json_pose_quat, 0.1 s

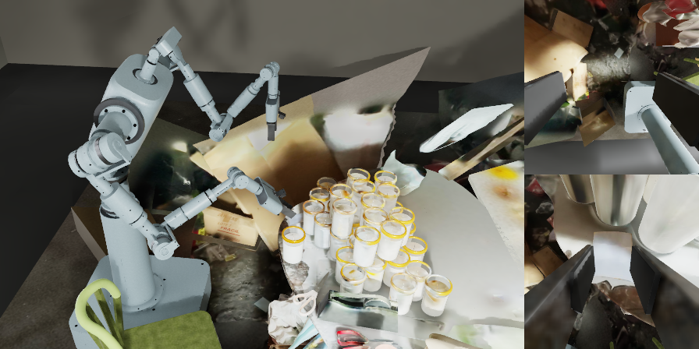R 563 -9 47, 67 24 -70, 35 -94 1, 36. L 457 401 161, 0 -3 -100, -2 -100 3, 88. Camera 615 -1624 1325, -8 82 -56, 100 10 0
{"right": {"position": [0.563, -0.009, 0.047], "rotation": [0.064, -0.908, -0.164, -0.381], "gripper": 0.036}, "left": {"position": [0.457, 0.401, 0.161], "rotation": [0.016, 1.000, -0.010, -0.001], "gripper": 0.088}}

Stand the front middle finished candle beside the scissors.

{"right": {"position": [0.559, -0.011, 0.060], "rotation": [0.063, -0.908, -0.163, -0.382]}}
